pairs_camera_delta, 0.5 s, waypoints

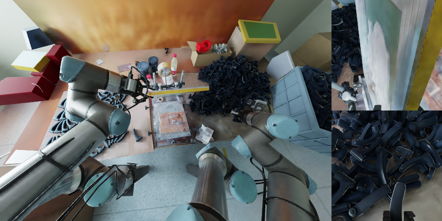R 453 23 603, 24 -9 97, 91 36 -19, 19. L -75 -92 501, 67 9 74, -23 97 8, 36. Camera 741, 0 -46 -89

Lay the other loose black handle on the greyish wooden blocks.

R: position x=-148 y=-16 z=+45 rotation rx=-4.6 ry=-17.1 rz=-32.9 grip=-19 | L: position x=+0 y=+0 z=+0 grip=-1
